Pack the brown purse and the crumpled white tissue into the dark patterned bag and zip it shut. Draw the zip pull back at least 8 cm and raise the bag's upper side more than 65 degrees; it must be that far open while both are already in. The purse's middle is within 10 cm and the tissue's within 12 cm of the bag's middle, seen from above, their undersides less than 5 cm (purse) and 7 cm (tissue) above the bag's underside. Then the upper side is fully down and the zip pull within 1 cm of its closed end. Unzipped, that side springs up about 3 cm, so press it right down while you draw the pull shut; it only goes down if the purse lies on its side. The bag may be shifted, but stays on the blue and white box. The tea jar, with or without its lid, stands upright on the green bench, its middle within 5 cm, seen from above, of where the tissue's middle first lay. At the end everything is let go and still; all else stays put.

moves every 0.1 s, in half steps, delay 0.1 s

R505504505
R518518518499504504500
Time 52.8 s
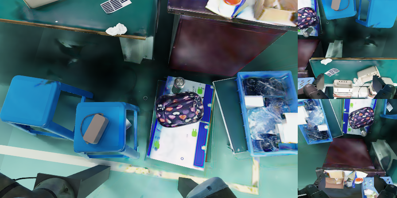C576 R600583273509587549401502514088 L419584298506587549401499514088

R539538538497508508500
R557564557494514515500
R570592574492518517500
R577620587489522522500
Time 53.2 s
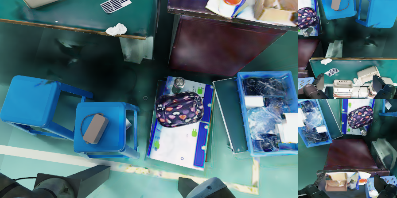C576 R609593282506589546402495521088 L419584298506587549401499514088

R576648597487524524500
R571676602485526524500
R557704602483528524500
R540728596481530525500
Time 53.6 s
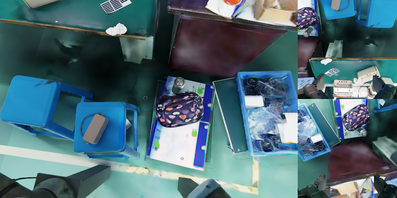C576 R622623299499593537408484537088 L419584298506587549401499514088

R520746584481532523500
R500756568478532521500
R482760549478532519500
R463756531478532517500
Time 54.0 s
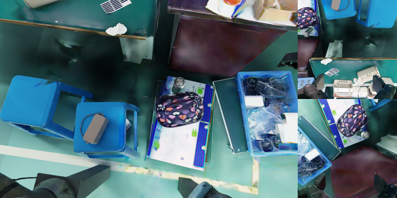C576 R624667313493596526420479557088 L419584298506587549401499514088

R449746510480530515500
R441728493479528513500
R439704479481526510500
R440676471483522506500
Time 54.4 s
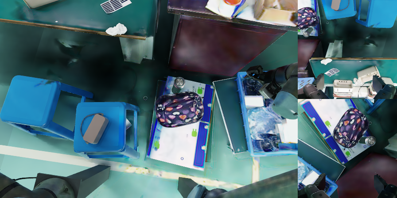C576 R614709313488598515434481573088 L419584298506587549401499514088

R446642470487518506500
R456604473488512503500
R473562481492508503500
R487528492
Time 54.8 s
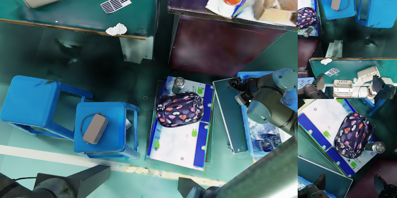C576 R606730308487599509441485580088 L419584298506587549401499514088

R498508496
hold
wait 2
R501508506
R508524517498504502500
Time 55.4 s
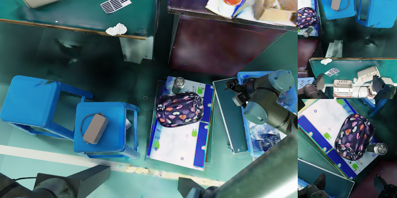C576 R606731308487599509442485580088 L419584298506587549401499514088

R517548536497508506500
R525574553495514509500
R528600565493516511500
R531624571492520513500
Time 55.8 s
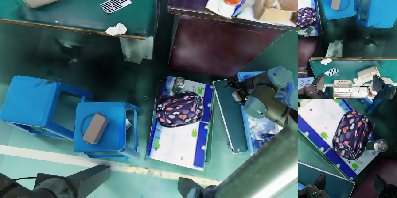C576 R610742316483598507448485584088 L419584298506587549401499514088

R527644573488522516500
R525664570488524516500
R518678560486524516500
R508688547486526516500
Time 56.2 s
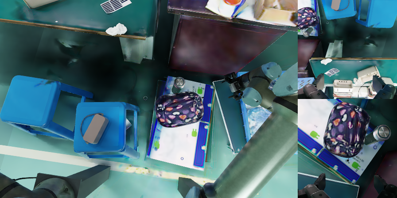C576 R614770329475597503462487592088 L419584298506587549401499514088

R500688536484526516500
R491686521484526516500
R483678510486522514500
R477664497486522514500
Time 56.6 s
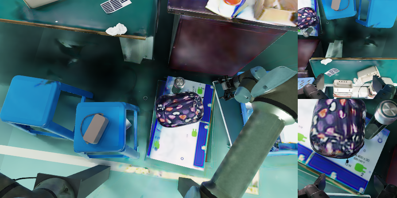C576 R614804334466594499478493597088 L419584298506587549401499514088

R474642489487518512500
R474616485489516509500
R478588487491512505500
R487554490495508505500
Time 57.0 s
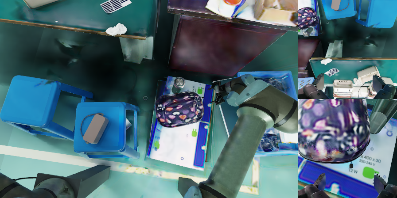C576 R610826333460592496488499599088 L419584298506587549401499514088

R491524495
R496506497
hold
hold
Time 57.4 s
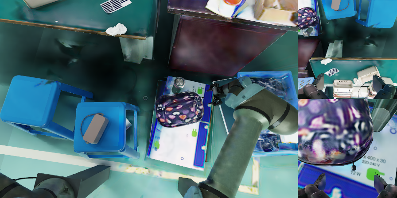C576 R609829332459591496490500599088 L419584298506587549401499514088

hold
L507504507
L528514529498506500500
L562532559498512502500
L598552589496520502500
L630574607497524504500
L658602618495528505500
